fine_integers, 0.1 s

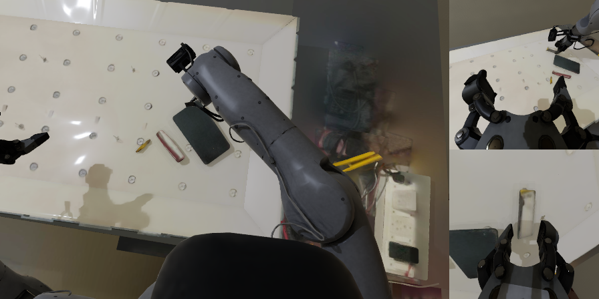R 570 110 139, 36 8 -93, 75 -62 24, 52. L 352 454 334, 89 -35 -27, -36 -93 2, 121. Camera 191 23 879, 27 4 -96, 15 -99 0
57025,11042,13856,26945,13197,5662,5202,35171,45434,33379,22991,-4163,17286,12060

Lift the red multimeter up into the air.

57024,11041,13855,26949,13178,5660,5686,35171,45434,33379,22991,-4163,17286,12060
